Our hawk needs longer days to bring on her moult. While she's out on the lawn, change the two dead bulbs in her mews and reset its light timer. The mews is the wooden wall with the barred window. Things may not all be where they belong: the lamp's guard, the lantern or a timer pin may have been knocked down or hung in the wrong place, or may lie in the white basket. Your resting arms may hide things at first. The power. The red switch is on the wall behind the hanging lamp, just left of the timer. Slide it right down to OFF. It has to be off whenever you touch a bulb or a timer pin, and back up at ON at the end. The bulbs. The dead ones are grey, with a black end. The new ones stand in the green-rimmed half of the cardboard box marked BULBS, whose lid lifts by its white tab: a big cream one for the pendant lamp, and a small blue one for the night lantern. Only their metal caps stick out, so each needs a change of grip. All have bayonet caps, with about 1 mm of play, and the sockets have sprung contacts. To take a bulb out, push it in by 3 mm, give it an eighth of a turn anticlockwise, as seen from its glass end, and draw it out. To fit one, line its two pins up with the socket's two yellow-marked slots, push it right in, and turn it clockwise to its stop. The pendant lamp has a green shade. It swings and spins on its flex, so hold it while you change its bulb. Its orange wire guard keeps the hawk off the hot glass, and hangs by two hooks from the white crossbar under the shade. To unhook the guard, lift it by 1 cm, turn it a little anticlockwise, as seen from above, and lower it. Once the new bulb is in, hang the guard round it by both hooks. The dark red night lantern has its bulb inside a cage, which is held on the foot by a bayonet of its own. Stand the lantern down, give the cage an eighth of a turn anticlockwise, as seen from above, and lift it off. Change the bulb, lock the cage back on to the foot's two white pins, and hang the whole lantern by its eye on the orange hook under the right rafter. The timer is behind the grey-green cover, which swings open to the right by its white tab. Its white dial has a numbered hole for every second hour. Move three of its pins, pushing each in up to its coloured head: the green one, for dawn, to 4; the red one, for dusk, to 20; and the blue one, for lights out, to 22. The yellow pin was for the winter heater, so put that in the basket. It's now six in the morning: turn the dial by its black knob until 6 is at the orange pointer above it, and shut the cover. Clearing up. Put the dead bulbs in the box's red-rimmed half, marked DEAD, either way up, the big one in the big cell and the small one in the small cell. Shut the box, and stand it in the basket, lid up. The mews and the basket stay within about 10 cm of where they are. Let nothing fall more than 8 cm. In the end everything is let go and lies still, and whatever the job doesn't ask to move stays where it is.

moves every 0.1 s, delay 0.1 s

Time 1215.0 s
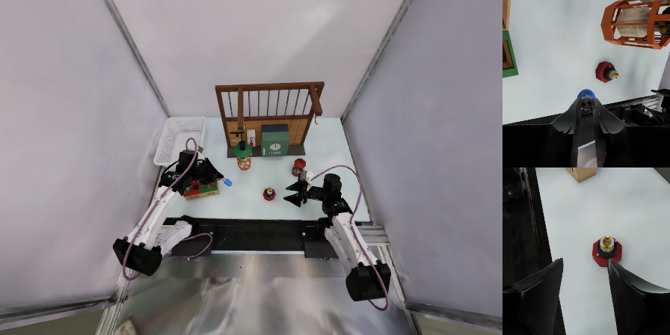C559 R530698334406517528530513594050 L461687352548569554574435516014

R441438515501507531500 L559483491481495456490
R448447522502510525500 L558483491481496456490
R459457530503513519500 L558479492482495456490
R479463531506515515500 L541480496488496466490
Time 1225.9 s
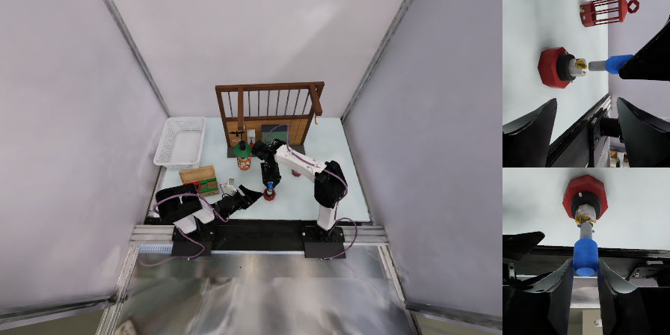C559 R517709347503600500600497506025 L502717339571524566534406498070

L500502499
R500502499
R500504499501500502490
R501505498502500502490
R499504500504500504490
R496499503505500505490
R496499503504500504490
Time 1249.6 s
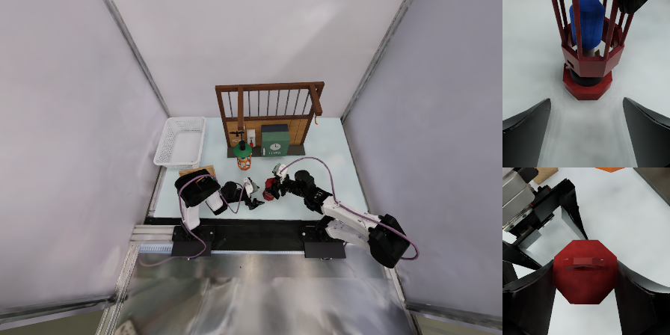C559 R515703348420535549552500585057 L507729345594524525526500403084

R495503499501498503490
R494499499501498503490
R494495500502498503490
R494494500501498503490
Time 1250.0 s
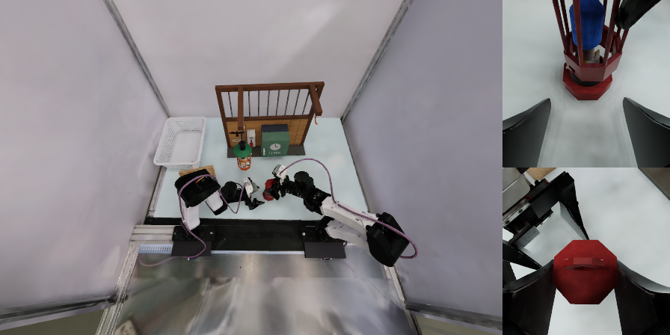C559 R515706348420535549552501585057 L507729345594524525526500403084

R494495500501498503490
R494495500501498503490
R495496499501498503490
R496497499
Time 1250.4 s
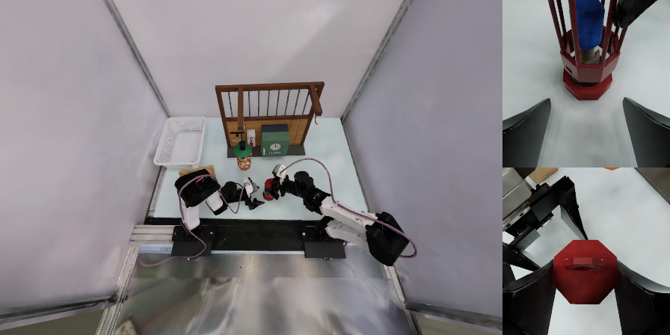C559 R514705348419534549552501585057 L507729345594524525526500403084

R497498498
hold
R500502498
R501503499
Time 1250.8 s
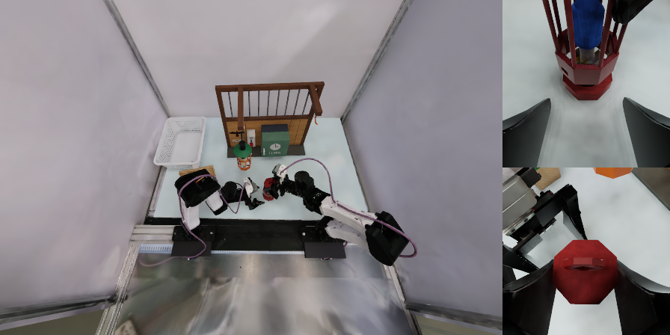C559 R513704348418531548551501586057 L507729345594524525526500403084

R501502499
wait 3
R502504502499500498490
R503506503498501498490
R502506502
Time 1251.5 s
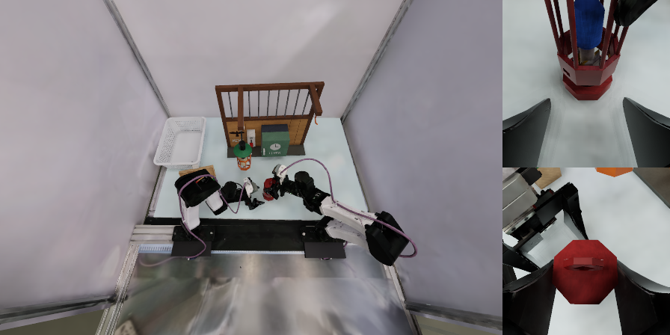C559 R513704348418532548551501586057 L507729345594524525526500403084

R502504503
R502502503
R503501503
R503501503
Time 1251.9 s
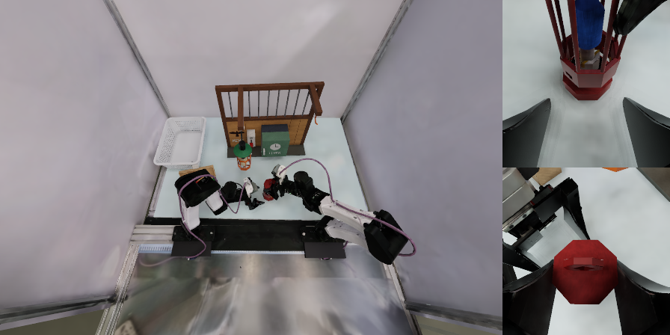C559 R513705348418533547551502586057 L507729345594524525526500403084

R502500503
R502500502
hold
hold
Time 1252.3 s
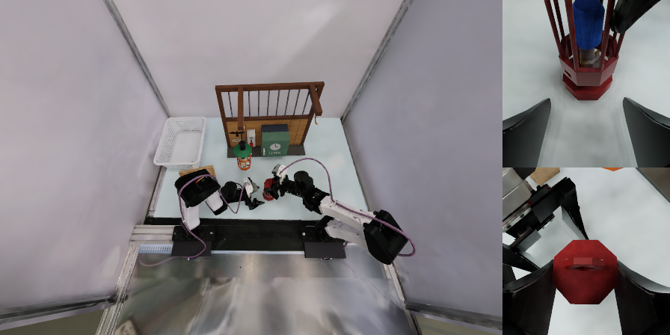C559 R514706348419533548551502586057 L507729345594524525526500403084

hold
hold
hold
hold
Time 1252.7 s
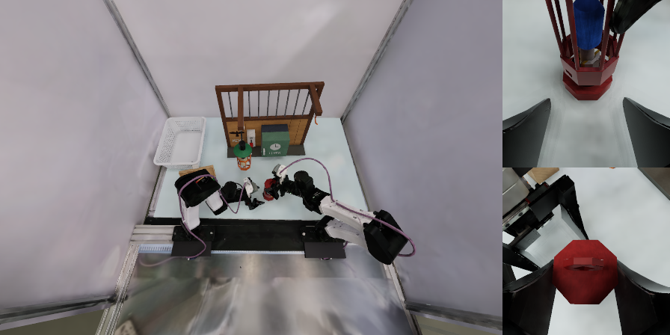C559 R514706348419534548552502586057 L507729345594524525526500403084

R499498500
R499498500
R500498501
R500499501
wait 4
R500497500
R500495499500500500490
R500497500
R500498501501499500490
R499497502
R499496502
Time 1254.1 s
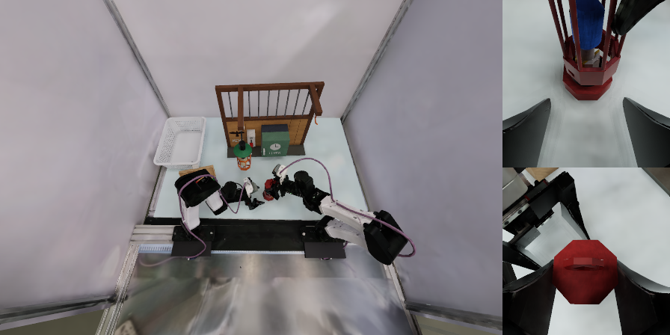C559 R514707348419535547552503586057 L507729345594524525526500403084

R499497502
R498497502
R499497502
R498496502
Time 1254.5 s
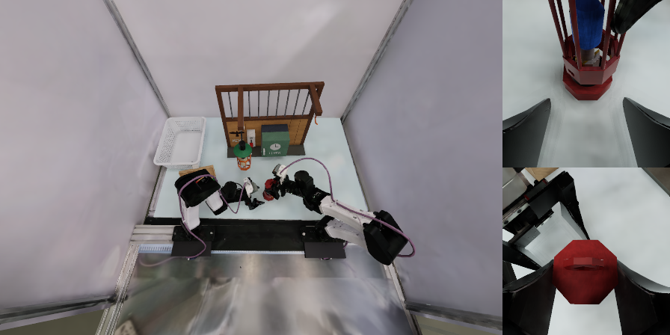C559 R515707348419535547551503586057 L507729345594524525526500403084

R498496501
R499496501
R499496501
R499496501
R499496501
R499496501
R499496501
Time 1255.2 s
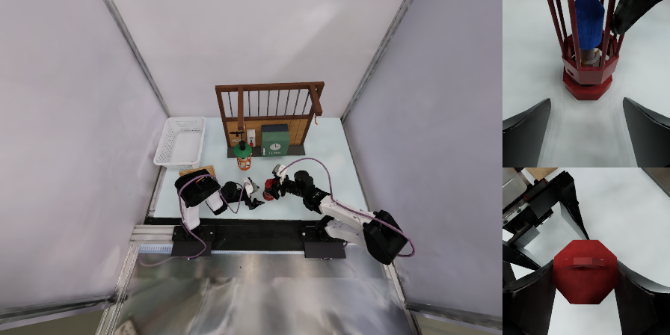C559 R515707348419535547551502586057 L507729345594524525526500403084

R499497501
R499498500
hold
hold
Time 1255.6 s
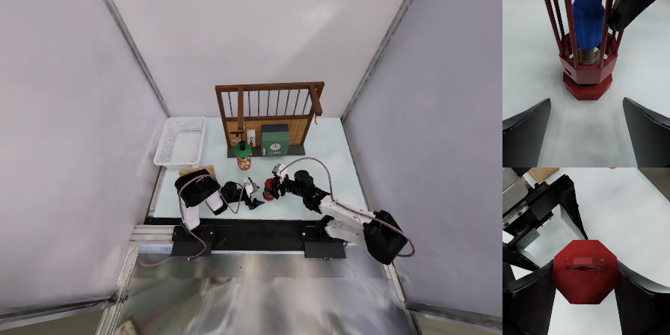C559 R514706349419534547551502586057 L507729345594524525526500403084

hold
R500502500
R499504500
R499507500
R500510499
R501512499
R502513497497500498490
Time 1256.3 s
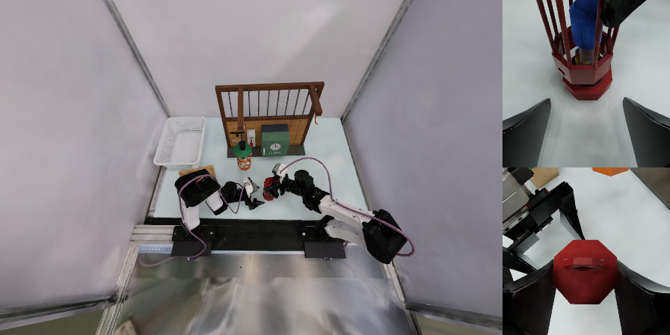C559 R514705350418532548551501586057 L507729345594524525526500403084

R503513496497500498490
R503514496497500497490
R503514496497500497490
R503514496497500498490
R503513496497500498490
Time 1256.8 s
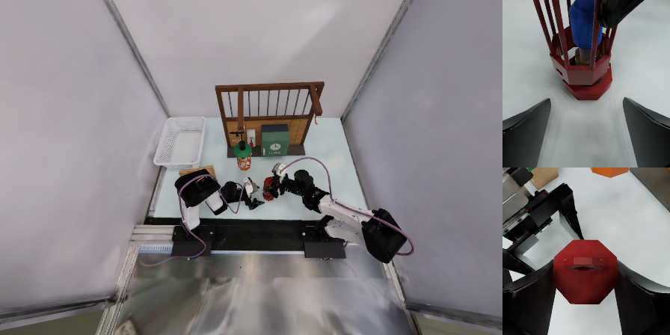C559 R513705350418532548551501586057 L507729345594524525526500403084

R503511496497500498490
R502509496
R502506497
R501505498
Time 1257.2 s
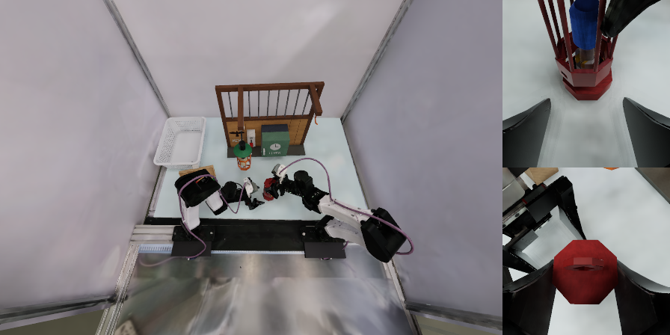C559 R514707349418533548551501586057 L507729345594524525526500403084

R502504498
R501504498
R501504498
R501504498
R501503499
hold
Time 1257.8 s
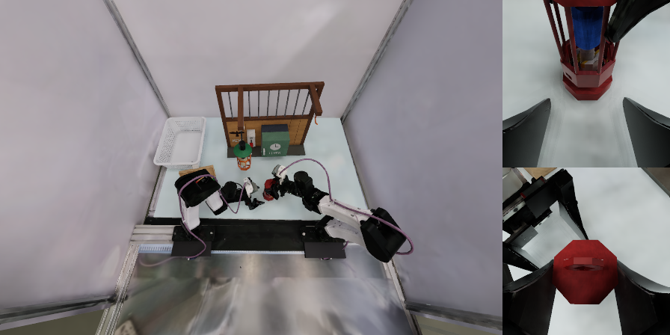C559 R514708349419534547551502586057 L507729345594524525526500403084

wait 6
R499498501
R499497501
R499497501
R499497501
R499496501
R499496501
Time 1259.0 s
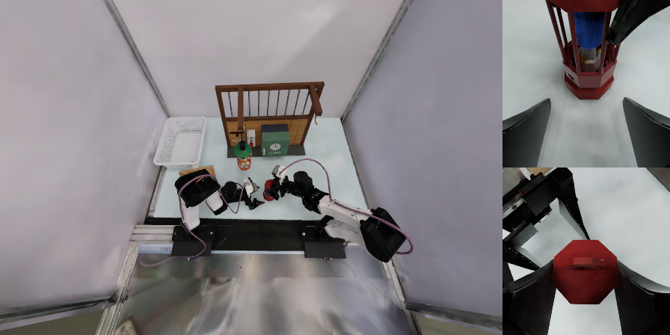C559 R514709349419535547551502586057 L507729345594524525526500403084

R499499501
R499502500
R500505500
R500507500
R501506500
R500504499
R501503499
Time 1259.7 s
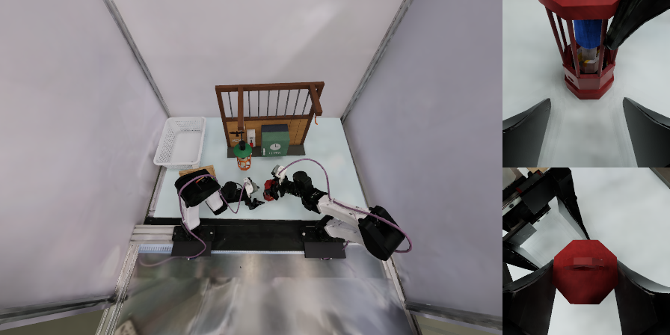C559 R514710349419536547551503586057 L507729345594524525526500403084

R501503499
R501503499
R501503499
R501503499
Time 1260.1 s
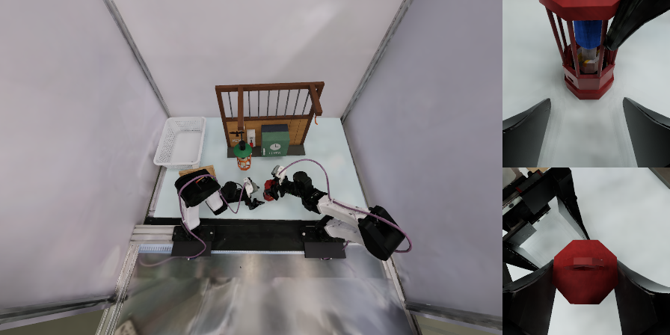C559 R514710349419535547551502586057 L507729345594524525526500403084

hold
hold
hold
hold
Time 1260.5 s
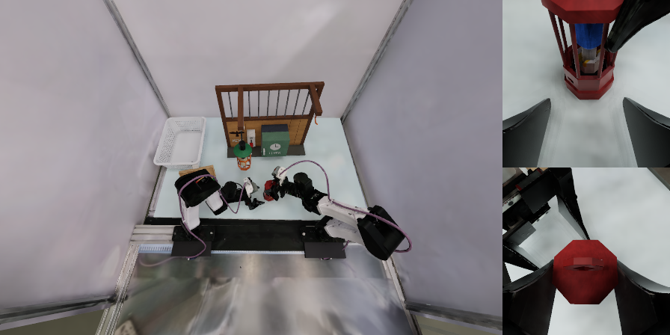C559 R514711349419534547551502586057 L507729345594524525526500403084

hold
L507504501
L515507501500501499500
L521509503
L523511505
L522508508
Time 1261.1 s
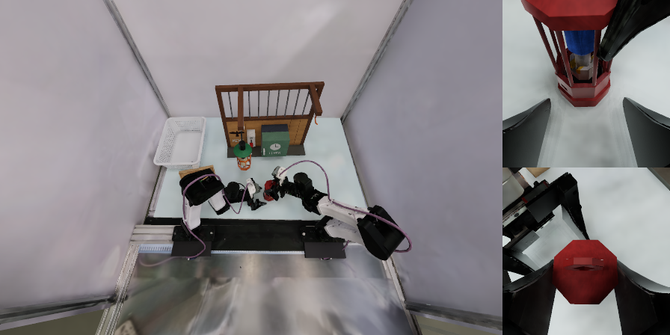C559 R514711349419534547551502586057 L511731345594524522523500403084

L521506509
L515505508
L507505506
L501505504
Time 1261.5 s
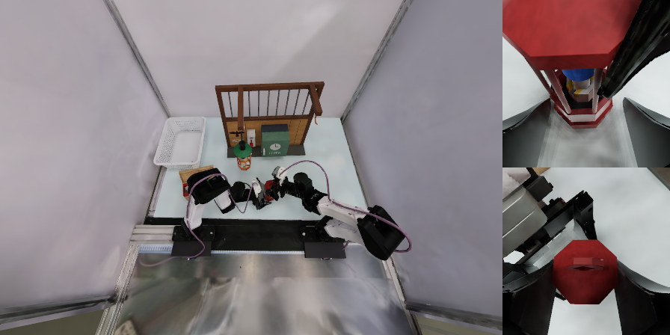C559 R514711349419534547551502586057 L517732346595523522523501403084

L500504504
L500504503499498500460
L500504503499498500460
L501504503499498500460
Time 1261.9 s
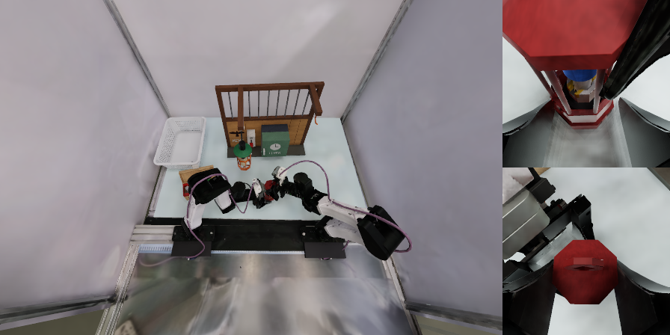C559 R514711349419534547551502586057 L517732346595523523524500403068

L501503501499499501460
L501503501499499501460
L501503500499500501460
R501500500500509499490 L501503500
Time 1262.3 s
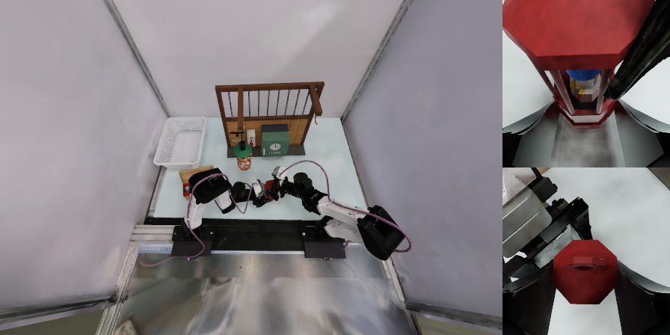C559 R514711349419534547550502586057 L517732347595522524524500403063

R501500500501517498490 L500503500
R503500501500526498490 L500503500
R504500502499522499490 L499503499
R505501503497516501490 L499503499
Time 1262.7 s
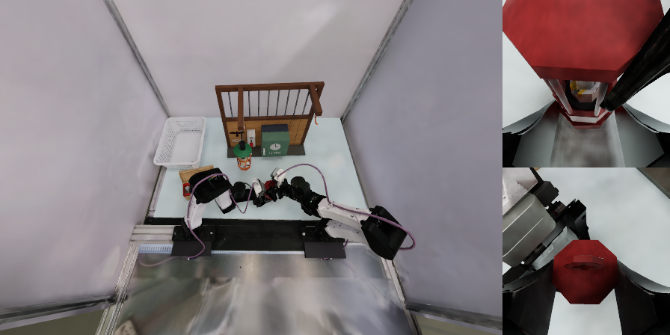C559 R514710349426535558560497580057 L517732347595522523524501403063

R505501503497510502490 L499503500
R504501502497506501490 L499503500
R503501500498504501490 L498503500
R502501499498503501490 L498503500
